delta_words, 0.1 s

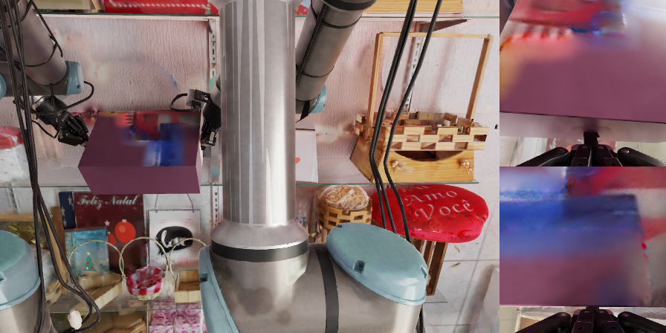R -132 327 954, -40 83 38, -6 -44 90, 0. L -443 329 939, 54 81 22, 10 20 -98, 1. Camera 421, 1 38 93, 100 -1 0

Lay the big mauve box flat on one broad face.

R left 1 down 14 away 3 tipaway 0 open 1 L right 2 down 15 away 3 tipaway 0 close 1
